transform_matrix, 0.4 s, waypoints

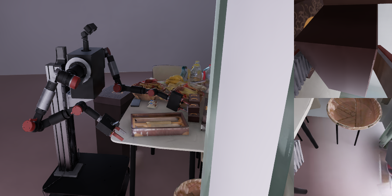R 315 -402 125, 79 0 -62, 2 -100 3, 70. L 718 150 99, 89 -34 -29, 27 -10 96, 53. Camera 607 -1776 870, -10 93 -34, 99 11 0
right matrix: 0.616 0.025 0.787 0.315 0.043 -0.999 -0.002 -0.402 0.787 0.035 -0.617 0.125; gripper: 0.070
left matrix: 0.356 0.270 0.895 0.718 0.934 -0.101 -0.342 0.150 -0.002 0.958 -0.288 0.099; gripper: 0.053

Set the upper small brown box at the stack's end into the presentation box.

left matrix: 0.356 0.269 0.895 0.699 0.934 -0.096 -0.343 0.158 -0.006 0.958 -0.285 0.149; gripper: 0.049
